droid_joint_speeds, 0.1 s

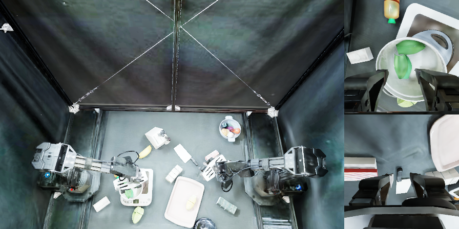R joints -8 -8 54 -26 20 -117, 79 -156 56, 21 39 -89, -69 71 15, 30. L joints -2 1 32 -7 71 -113, -44 208 88, -10 24 -97, 37 -89 -26, 46. Camera -228 13 1254, 45 -1 -89, 2 -100 1

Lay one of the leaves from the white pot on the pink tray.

[0.00, 0.00, 0.00, 0.00, 0.00, 0.00, 0.55, -0.01, 0.05, 0.09, -0.01, -0.14, 0.01, 0.26]
